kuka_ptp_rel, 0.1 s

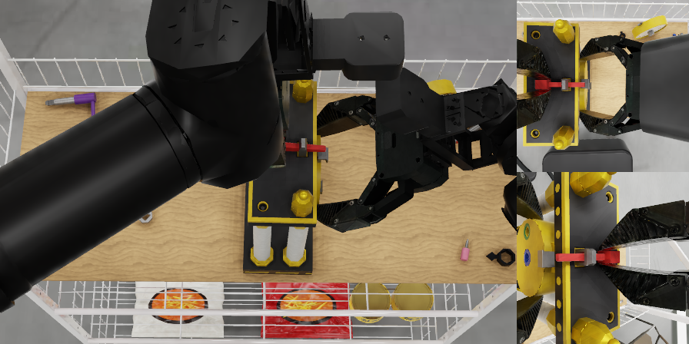R joints -61 -30 67 -67 -31 18 60, 564 -15 157, 2 78 -63, 100 -3 0, 82. L joints -97 10 -98 -65 27 52 -74, 565 14 245, 0 -15 -99, -100 1 0, 11. Camera 238 30 1025, 35 0 -94, 1 -100 0

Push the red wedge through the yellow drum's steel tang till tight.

R: GRIP(40.5)
L: PTP_REL {A1 0.04, A2 -0.37, A3 0.03, A4 0.37, A5 -0.02, A6 0.06, A7 -0.07}
L: GRIP(4.7)
